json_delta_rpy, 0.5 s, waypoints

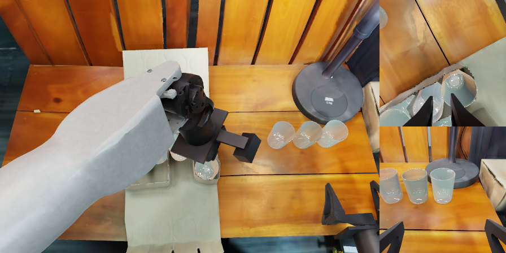R 426 -180 69, 97 4 -23, 4 -100 -1, 89. L 496 103 107, -15 -30 -94, -89 46 -1, 19. Camera 327 155 693, 36 -2 -93, -2 -100 1

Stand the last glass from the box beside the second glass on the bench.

{"right": {"position": {"x": 0.6, "y": -0.6, "z": -0.5}, "rotation": {"roll": 0.0, "pitch": 0.5, "yaw": 0.1}, "grip": 1.00}, "left": {"position": {"x": -1.3, "y": -0.5, "z": -3.3}, "rotation": {"roll": 0.3, "pitch": 0.2, "yaw": 0.1}, "grip": 0.20}}
